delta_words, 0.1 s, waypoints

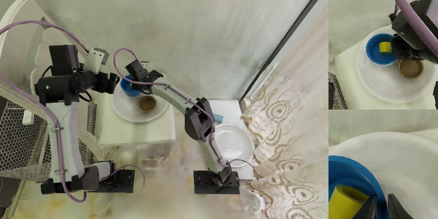R -98 735 581, -16 74 65, 99 13 10, 10. L -200 509 425, 27 65 71, 93 0 -36, 90. Camera 1257, 2 87 49, 100 -2 0

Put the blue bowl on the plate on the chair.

R left 1 down 16 tipnear 1 close 10 L right 0 tipaway 0
